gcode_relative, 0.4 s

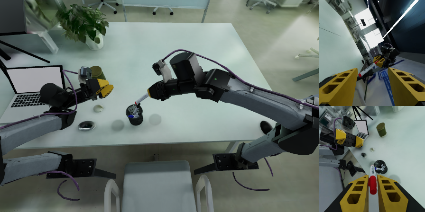R 238 13 295, 29 77 -57, 67 -58 -46, 13. L 276 189 291, 33 -93 15, -44 -1 90, 59. Camera -84 6 728, 50 -4 -86, -4 -100 3

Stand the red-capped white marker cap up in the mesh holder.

T1 G91 G1 X-5.4 Y1.7 Z-2.1 A-6.6 B0.1 C-0.2 S0.0
T2 G91 G1 X0.3 Y6.3 Z-0.4 A-0.1 B0.0 C0.1 S60.2
